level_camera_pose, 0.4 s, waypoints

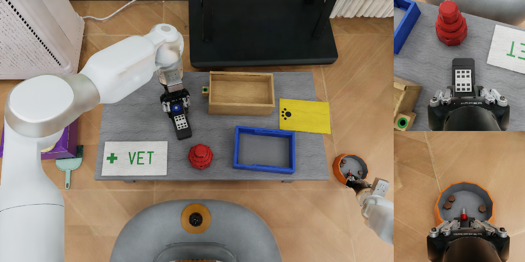R 652 1180 228, 19 79 58, 95 -1 -30, 14. L -62 880 369, 8 96 -28, -95 -1 -30, 43. Camera 1198, 0 94 34, 100 0 0
R663795307519579558595499470014 L484720342508596472405499470043

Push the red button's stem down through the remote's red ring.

R662782307521577560596496472000 L484712344511595472406501467044
